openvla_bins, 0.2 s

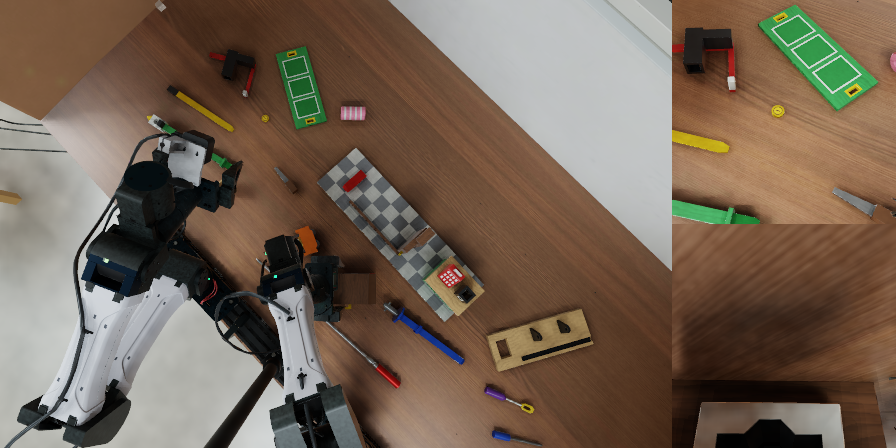R 8 138 882, 51 8 86, 0 -100 10, 88. L -216 -116 707, 29 -69 67, 93 36 -4, 93. Camera 911, -1 -11 -99

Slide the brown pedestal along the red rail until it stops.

128 128 128 128 128 129 240 128 128 128 128 128 128 255
